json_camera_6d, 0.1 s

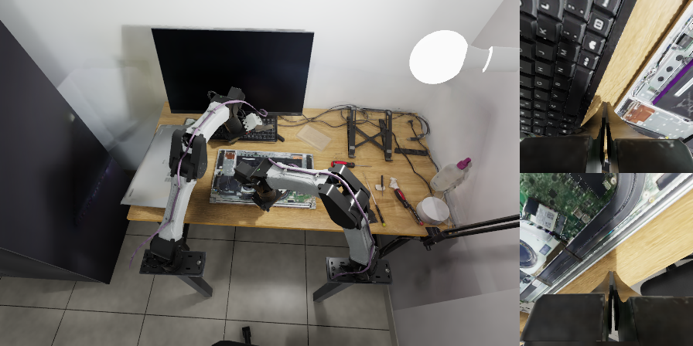R 15 127 990, 15 35 92, 69 63 -35, 0. L -111 -132 1139, 21 35 91, 34 85 -41, 0. Camera 945, 1 -51 -86
{"right": {"position": [0.015, 0.127, 0.990], "rotation": [0.707, -0.691, 0.149, 0.691, 0.632, -0.351], "gripper": 0.000}, "left": {"position": [-0.111, -0.132, 1.139], "rotation": [0.916, -0.397, -0.060, 0.341, 0.848, -0.406], "gripper": 0.000}}

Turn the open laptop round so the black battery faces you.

{"right": {"position": [0.015, 0.136, 1.003], "rotation": [0.710, -0.688, 0.152, 0.691, 0.636, -0.345], "gripper": 0.000}, "left": {"position": [-0.111, -0.126, 1.156], "rotation": [0.914, -0.402, -0.059, 0.349, 0.851, -0.392], "gripper": 0.000}}
